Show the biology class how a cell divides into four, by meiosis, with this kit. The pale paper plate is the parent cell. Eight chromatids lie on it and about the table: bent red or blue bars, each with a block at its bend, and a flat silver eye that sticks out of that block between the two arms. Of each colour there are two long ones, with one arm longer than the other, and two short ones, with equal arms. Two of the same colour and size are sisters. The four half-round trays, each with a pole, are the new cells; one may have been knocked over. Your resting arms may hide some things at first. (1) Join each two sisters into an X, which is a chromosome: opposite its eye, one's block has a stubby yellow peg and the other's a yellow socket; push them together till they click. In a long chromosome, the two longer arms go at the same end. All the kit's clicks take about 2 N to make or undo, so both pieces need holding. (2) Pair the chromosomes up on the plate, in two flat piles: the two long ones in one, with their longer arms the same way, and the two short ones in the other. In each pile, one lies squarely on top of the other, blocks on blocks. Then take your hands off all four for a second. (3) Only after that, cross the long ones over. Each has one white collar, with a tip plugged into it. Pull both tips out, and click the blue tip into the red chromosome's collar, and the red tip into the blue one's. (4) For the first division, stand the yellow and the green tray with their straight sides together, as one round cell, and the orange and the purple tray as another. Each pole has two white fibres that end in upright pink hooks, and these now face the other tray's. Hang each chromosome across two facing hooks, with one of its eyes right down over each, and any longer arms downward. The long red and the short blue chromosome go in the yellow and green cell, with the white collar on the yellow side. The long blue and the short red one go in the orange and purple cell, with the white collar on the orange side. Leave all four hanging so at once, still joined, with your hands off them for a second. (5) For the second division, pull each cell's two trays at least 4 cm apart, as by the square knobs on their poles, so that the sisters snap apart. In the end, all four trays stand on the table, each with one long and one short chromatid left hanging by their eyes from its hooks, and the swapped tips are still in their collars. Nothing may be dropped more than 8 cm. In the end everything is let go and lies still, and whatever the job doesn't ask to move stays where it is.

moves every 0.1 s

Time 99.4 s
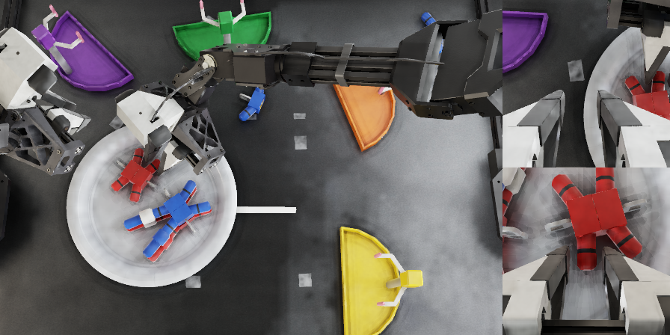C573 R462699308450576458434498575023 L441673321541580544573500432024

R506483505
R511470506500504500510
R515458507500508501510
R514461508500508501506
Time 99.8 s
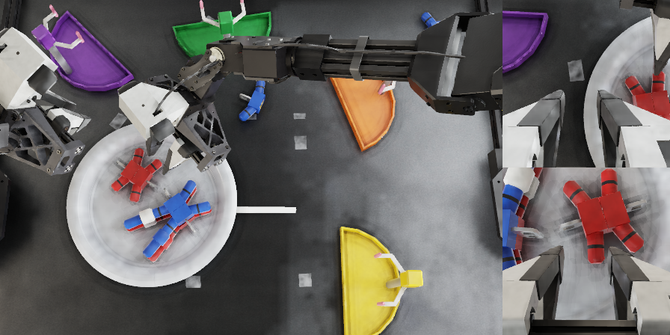C573 R465692308449576459437500578032 L441673321541580544573500432024

R519464508500510501500 L502500500500500500511
R525466507500513500500 L504501501500500500511
R528462506500515501500 L505501501500499499506
R521472504501510501500 L505500501
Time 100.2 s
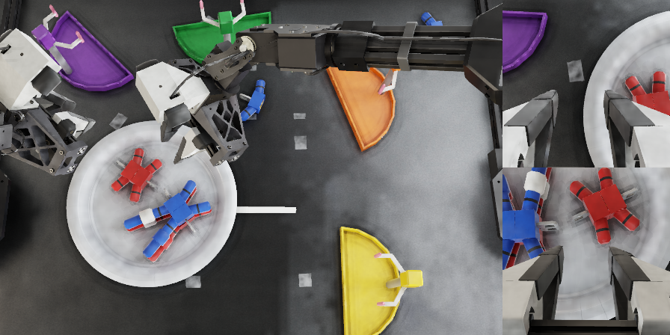C573 R472680310444576467449500586032 L442674321540580544573500432034

R522474503500510500500 L506499501
R526474500500512499500 L507499501
R530468500500514500500 L510498501
R522476499501510501500 L509497501
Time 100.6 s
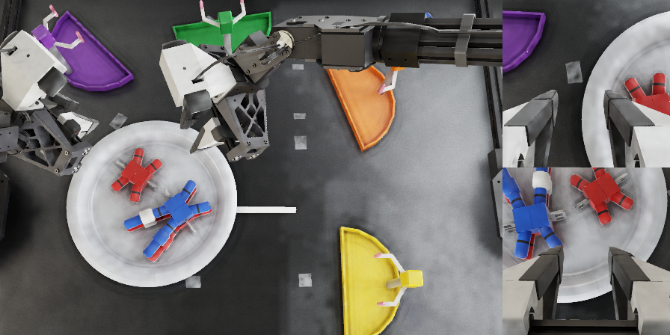C573 R479671311440576476463500593032 L443675321540581544574500432034

R523479498501509500500 L510497501
R526477497500511499500 L512497502
R531472497500513500500 L513497502
R523481497501509500500 L511497502
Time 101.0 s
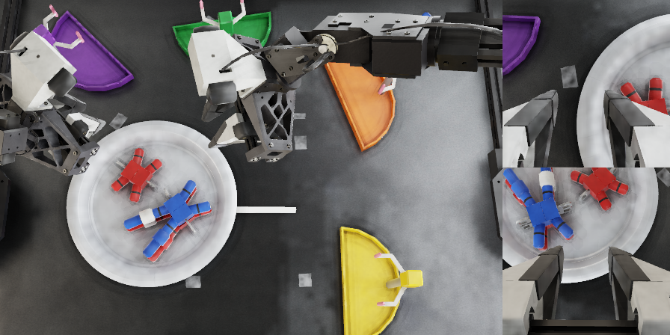C573 R487662310437576484476501597032 L445676321540581543573501432034

R523482499501509500500 L511497502
R528482500500511499500 L513498502
R534477499500513499500 L515498503
R524485499501508499500 L512497502
